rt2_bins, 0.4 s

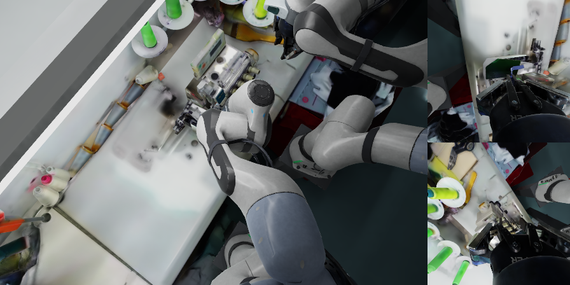R 300 -370 358, 0 0 -100, -82 57 0, 52. L 341 -108 208, 24 5 -97, 97 4 24, 9. Camera 217 135 1098, 12 -17 -98, -82 -57 0

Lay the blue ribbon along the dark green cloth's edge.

0 128 128 128 128 128 128 106 111 117 110 125 146 130 255
